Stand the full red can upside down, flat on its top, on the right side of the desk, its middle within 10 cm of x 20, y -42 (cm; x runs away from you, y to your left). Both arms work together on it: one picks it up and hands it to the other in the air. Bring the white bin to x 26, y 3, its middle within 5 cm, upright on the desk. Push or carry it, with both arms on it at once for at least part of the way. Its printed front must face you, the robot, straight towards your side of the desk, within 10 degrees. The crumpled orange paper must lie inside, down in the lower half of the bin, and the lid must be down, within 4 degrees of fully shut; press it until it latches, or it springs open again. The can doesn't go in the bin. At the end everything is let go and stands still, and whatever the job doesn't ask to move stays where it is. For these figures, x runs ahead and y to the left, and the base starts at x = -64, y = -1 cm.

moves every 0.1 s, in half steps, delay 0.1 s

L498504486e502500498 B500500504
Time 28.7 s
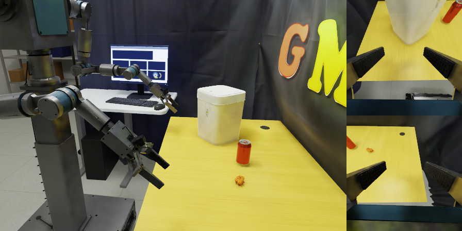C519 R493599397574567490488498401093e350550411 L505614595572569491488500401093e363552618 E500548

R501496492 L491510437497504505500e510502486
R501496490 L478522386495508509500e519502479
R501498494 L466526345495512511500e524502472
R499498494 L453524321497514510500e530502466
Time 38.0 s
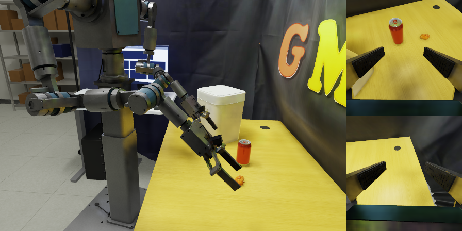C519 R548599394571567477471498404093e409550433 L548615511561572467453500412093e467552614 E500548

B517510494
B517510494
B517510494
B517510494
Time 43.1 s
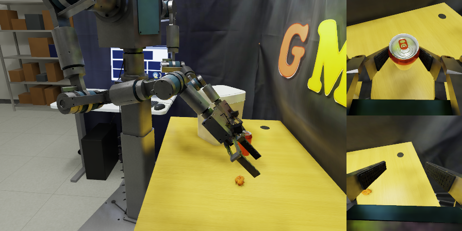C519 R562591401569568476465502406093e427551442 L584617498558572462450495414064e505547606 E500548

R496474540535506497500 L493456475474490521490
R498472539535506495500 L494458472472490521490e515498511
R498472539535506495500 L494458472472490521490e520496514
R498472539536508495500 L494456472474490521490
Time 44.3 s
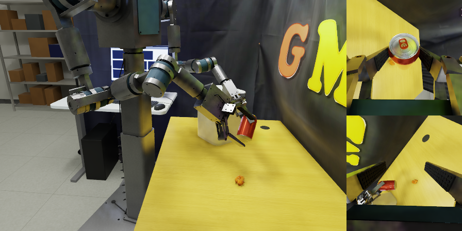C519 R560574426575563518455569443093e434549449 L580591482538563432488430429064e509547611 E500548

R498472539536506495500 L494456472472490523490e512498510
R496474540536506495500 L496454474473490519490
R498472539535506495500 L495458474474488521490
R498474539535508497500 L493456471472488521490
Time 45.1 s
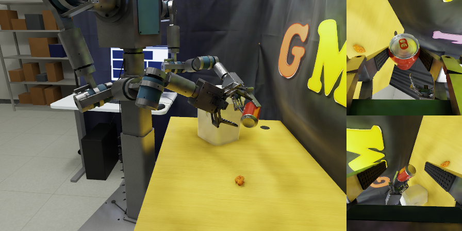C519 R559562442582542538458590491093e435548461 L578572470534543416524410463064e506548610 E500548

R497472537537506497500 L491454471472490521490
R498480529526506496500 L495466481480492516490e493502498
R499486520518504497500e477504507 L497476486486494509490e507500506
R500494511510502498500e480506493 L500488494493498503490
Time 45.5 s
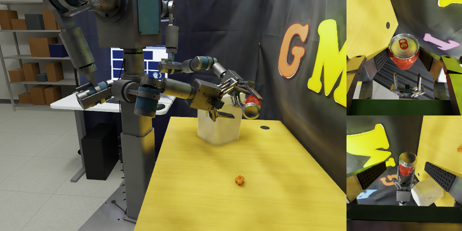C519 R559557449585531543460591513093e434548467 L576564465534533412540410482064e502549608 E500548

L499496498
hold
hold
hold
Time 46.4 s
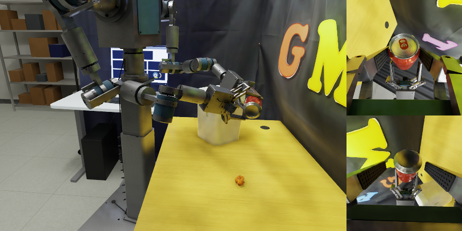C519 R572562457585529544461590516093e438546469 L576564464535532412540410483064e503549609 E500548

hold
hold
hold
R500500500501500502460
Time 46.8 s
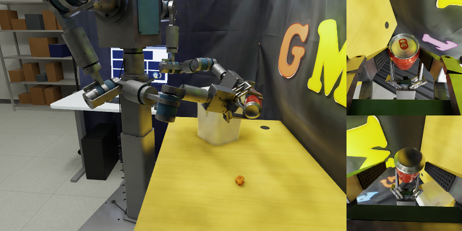C519 R573562458585529544461591516093e439546469 L576564465535532412540410483064e503549609 E500548

R500500500500500500460
R500500500498500501460
R500498500500500500460
R500500500500500500460
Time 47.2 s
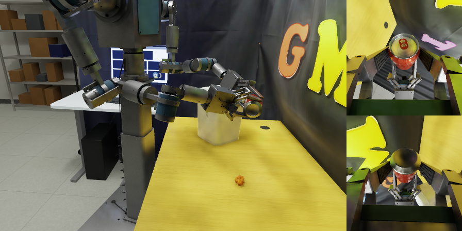C519 R573563458585530544460590516064e439546469 L577563464535531412540410484064e503549609 E500548

R500500500500500500460
hold
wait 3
L500500500500500500530
L500500500500500500530
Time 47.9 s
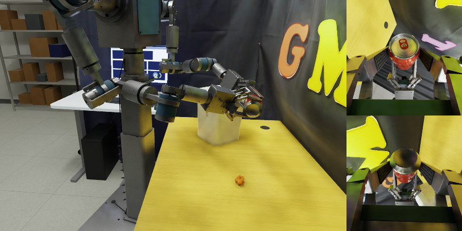C519 R573563458585530544460590516064e439546469 L577563464535531412540410484065e503549609 E500548

L500500500500500500528
L500500500500500500510
hold
hold
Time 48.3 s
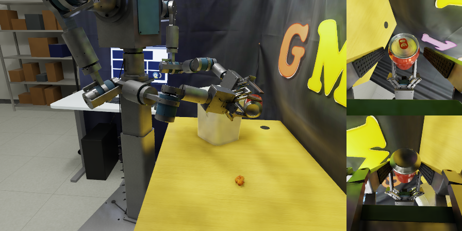C519 R573563458585530544460590516064e439546469 L577563464535531412540410484093e503549610 E500548

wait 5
L493488515
L489476532
L480462555
L473452570
L477462558e501506553
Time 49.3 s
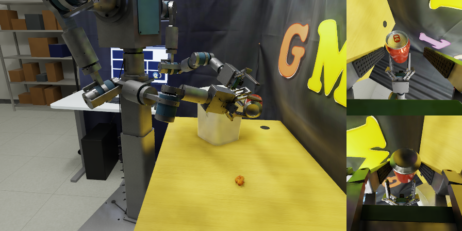C519 R573563457585530544460590516064e439546469 L573555472535530411540409485093e501550615 E500548

L482472543e508504544
L491486523
L498498507
hold
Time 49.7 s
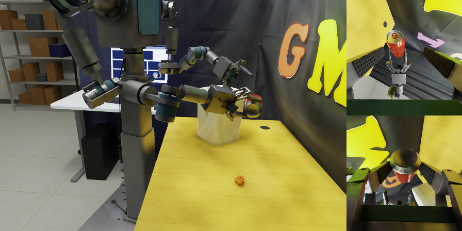C519 R573563458585530544460590516064e439546469 L570550479535530411540409485093e501551622 E500548

hold
hold
R500520489490500502490e497502493
R498576460464500507490e484510476
R489644416433500515490e468516456
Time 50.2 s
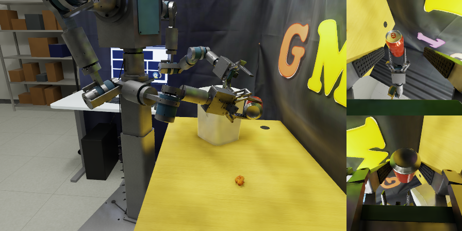C519 R573567455585534541459591509064e438547467 L570550479535530411540410485093e501551622 E500548

R470688370407496520490e455520438
R446700335387486524490e444520427
R426682310379478525490e438516421
R419642308383470525490e437510424
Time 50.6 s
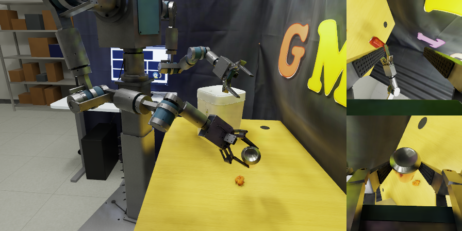C519 R565606427575565510450566445064e428550455 L570550480535530411540410485093e501551622 E500548

R419606326394466525490e443504430
R436564366416470521490e453500445
R461532421449480513490e470498466
R485510467482492505490e489498487
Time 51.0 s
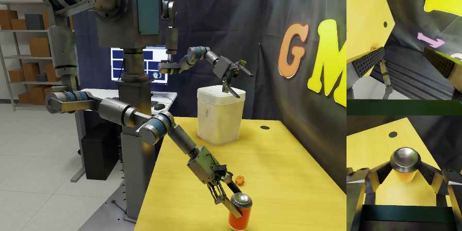C519 R550625394566572477461506408064e418551442 L570550480535530411540410485093e501551622 E500548

R496502495
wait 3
R499502498
R500506500
R500504500
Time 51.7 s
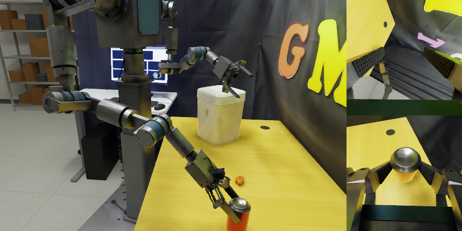C519 R548627392565571475463501407064e416551441 L570550480535530411540410485093e501551622 E500548

R502504499
R500506500
hold
R500504500
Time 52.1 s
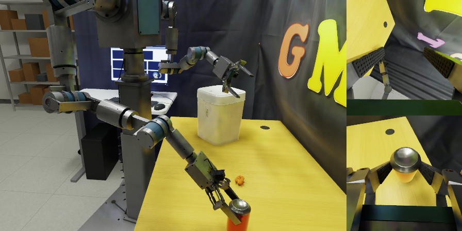C519 R548627392565571475463501407064e417551441 L570550480535530411540410485093e501551622 E500548

R500506500
R502504499
R502504499
R500506500
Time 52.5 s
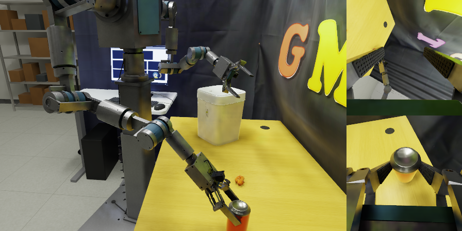C519 R548628392565571475463501407064e417551441 L570550480535530411540410485093e501551622 E500548

R500504500
R500504500
R500506500
hold
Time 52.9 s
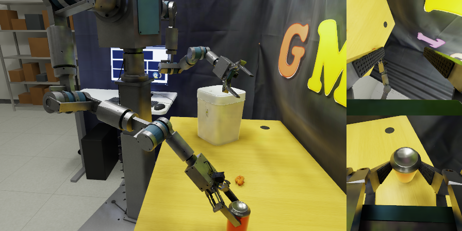C519 R548629392565571475463501407064e417551441 L570550480535530411540410485093e501551622 E500548

R500504500
R501506502
hold
R500504500
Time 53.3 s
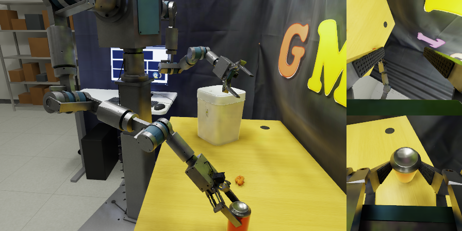C519 R549630392566571475463501407064e417551440 L570550480535530411540410485093e501551622 E500548

R500506500
R500500500
R500500500
hold
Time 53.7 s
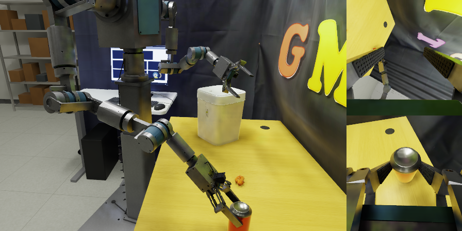C519 R549630391566571474463501407064e417551440 L570550480535530411540410485093e501551622 E500548

hold
R498502501500500500526
R500500500500500500526
R500500500500500500524
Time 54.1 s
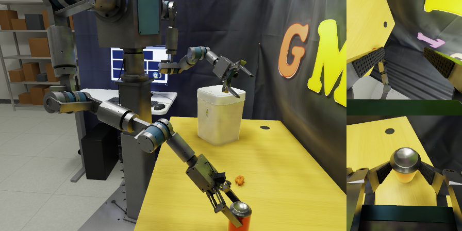C519 R549630392566571474463501407074e417551440 L570550480535530411540410485093e501551622 E500548

R500500500500500500507
hold
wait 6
R485484506
R470468511
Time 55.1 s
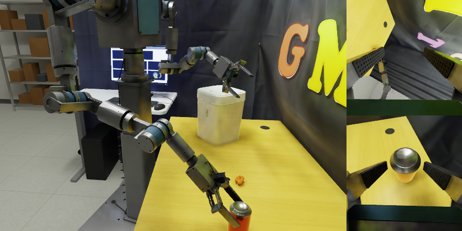C519 R549629392566571475463501407088e416551441 L570550480535530411540410485093e501551622 E500548

R448448520
R433432526
R439444521
R456462514
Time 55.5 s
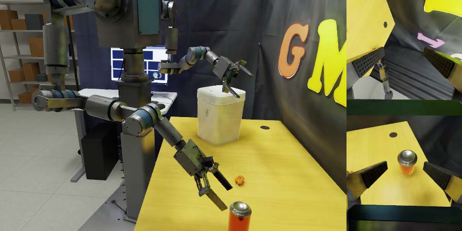C519 R539617397566570475463502407088e406551444 L570550480535530411540410485093e501551622 E500548

R477480507
R494496500
hold
hold
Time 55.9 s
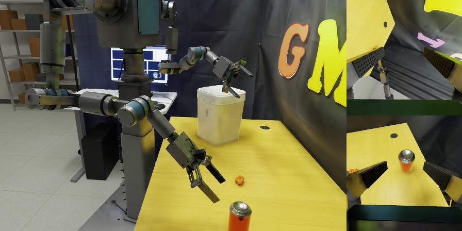C519 R535613398566571475463502407088e401551445 L570550480535530411540410485093e501551623 E500548

hold
L514506510501496497500e500500504
L554520541503488492500e500500523
L601536586507480485500e503500552
L638542627509472477500e506496577
L657534660511470468500e509490597
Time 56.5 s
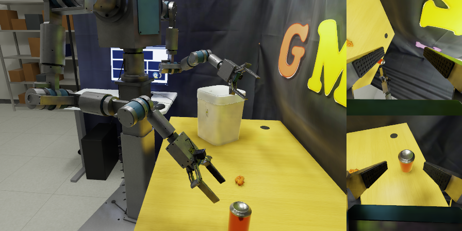C519 R535613398566571475463502407088e401551445 L585555492546530417534407486093e502551630 E500548

L656520685516474458500e510482612
L641500695518482452500e510470621
L610484683524492450500e511460620
L582476670530502450500e513448619
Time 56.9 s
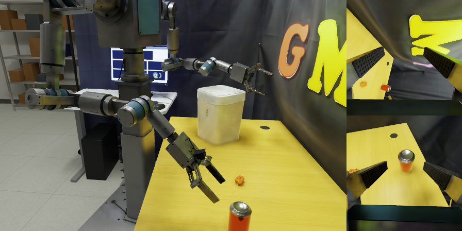C519 R535613398566571475463502407088e401551445 L617557531567520429507402479093e504546653 E500548

L552478647536512454500e513440613
L528488624539518462500e513434602
L512502605542522469500e515432589
L500514590541522478500e513434574
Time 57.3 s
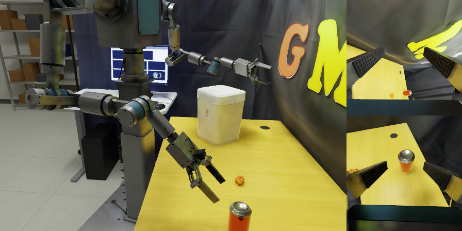C519 R535613398566571475463502407088e401551445 L627553561566517427475413457093e506534676 E500548

L496520574537518486500e511442558
L496520557529514491500e509456540
L496514536518508495500e504474522
L499506513506502500500e501490508
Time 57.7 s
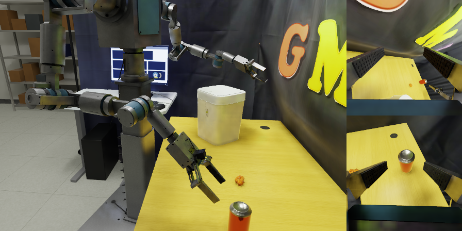C519 R535613398566571475463502407088e401551445 L627556575559528425461428442093e509523687 E500548

hold
hold
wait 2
L493522505500502504500e494506496
L477578519497502520500e486514492
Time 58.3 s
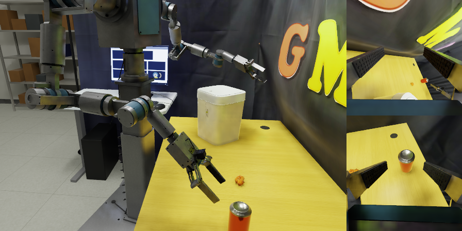C519 R535613398566571475463502407088e401551445 L626558576559530425461429441093e508523687 E500548

L452642537492502540500e479520489
L425674550487504550500e472524487
L399680560479500557500e466528483
L386660565473496558500e461528483
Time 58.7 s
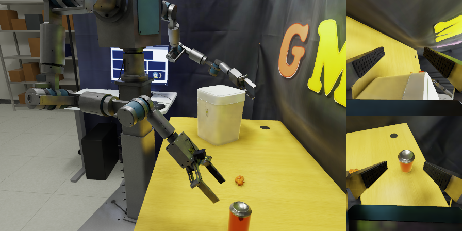C519 R535613398566571475463502407088e401551445 L614588585546541421483417447093e504526685 E500548

L386628565469494553500e463528482
L401592559471490541500e466524483
L426558548477490528500e472516487
L454532531485492516500e484510491
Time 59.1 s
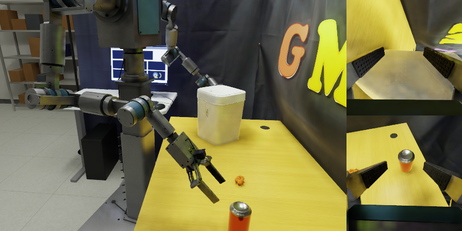C519 R535613398566571475463502407088e401551445 L591613598536538415516407466093e497531682 E500548

L485510510494496507500e493504498
hold
hold
hold
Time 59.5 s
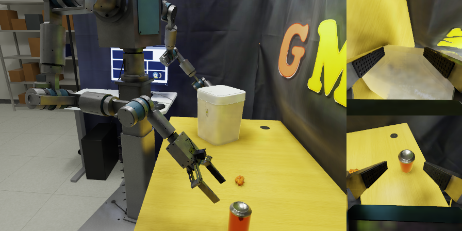C519 R535613398566571475463502407088e401551446 L587616601537536414521407470093e495532681 E500548

hold
R505504519500498500500e500500504
R523516571503488501500e505502513
R543528642507476502500e516506524
R556532708509466501500e522506535
R559530760509456501500e527506543
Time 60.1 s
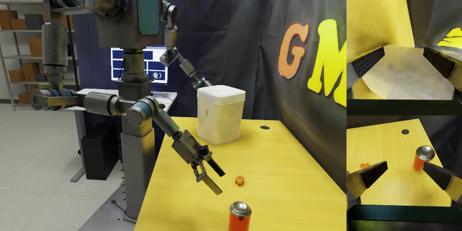C519 R540618419568572485475504403088e403551449 L587616601537536414521407470093e495532681 E500548

R551520802510448498500e533506547
R533504828509444496500e534504549
R509492837504440494500e536502550
R484478829501438491500e537500548
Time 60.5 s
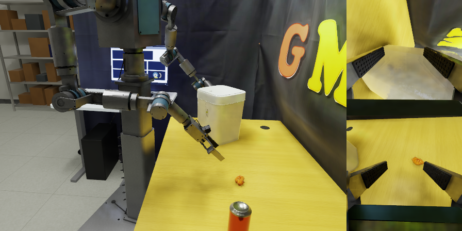C519 R549621484568571517514510401088e410552458 L587616601537536414521407470093e495532681 E500548

R463468807500442489500e537498546
R446466773498446490500e535496542
R436468732498450488500e531496535
R437470682498458488500e523496527
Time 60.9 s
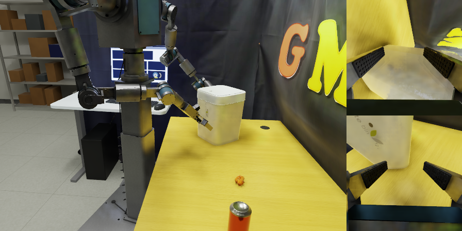C519 R540615545560567544554506416088e417552467 L587616601537536414521407470093e495532681 E500548

R447478630496470491500e519496521
R468488572498482494500e511498513
R490496525499494498500e504498505
R500498504
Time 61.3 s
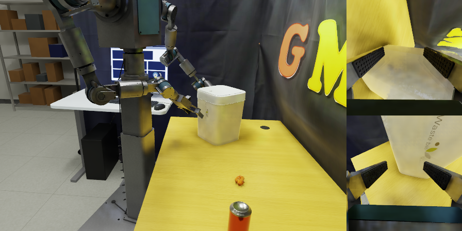C519 R531611569555564554569501428088e420551471 L587616601537536414521407470093e495532681 E500548

hold
hold
hold
R501500502500500500460 L498500501
R504500505500500500460 L494498500
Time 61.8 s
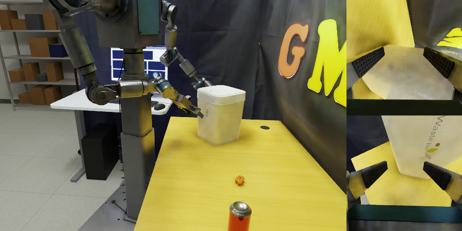C519 R531611569555564554569501428083e420551472 L587616601537536414521407470093e495532681 E500548

R506500504500500500460 L493498498
R503498503500500500460 L494500500499498498500
R501498504500500500460 L494500500
R504500505500500500473e514500491 L494502500
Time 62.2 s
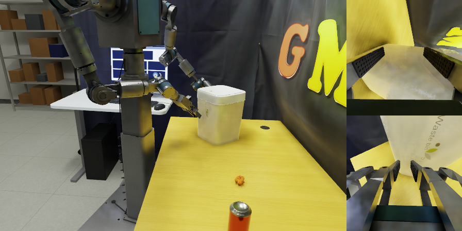C519 R531611570555564554569501428018e421551472 L586615601537535414521407471093e493533681 E500548

R504500505500500500492e515500490 L494500500
L496500500
R503500503 L495500498
R506500504 L495500498
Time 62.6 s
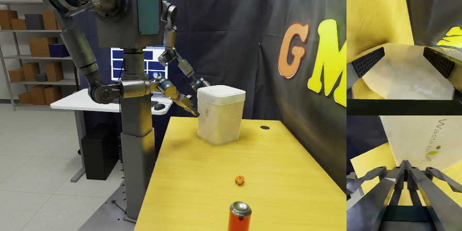C519 R532611570555564554569501428000e423551471 L585615601538535414521407471093e492533682 E500548

R505500502 L495500498
R504498505 L495500498
R504498505 L495500498
R503500503e514500491 L497500497
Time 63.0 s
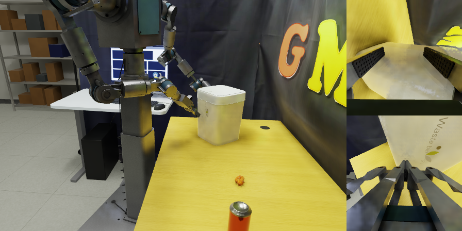C519 R533611571555564554569501428000e424551471 L584615600538535414521407472093e491533682 E500548

R505500502e515500490 L495500498
R508500503 L494500496
R503500503 L495500498
R503500501 L495500498
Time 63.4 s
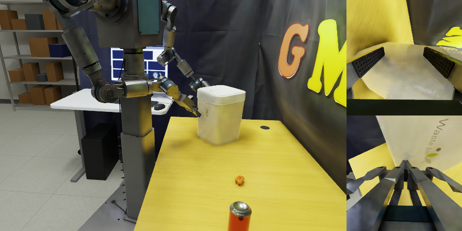C519 R534612571555565553569501428000e427551471 L584615600538535414522407472093e490533682 E500548

R506500504 L495500498
R503500503 L495500498
R503498503 L495500498
R506498504 L492500497
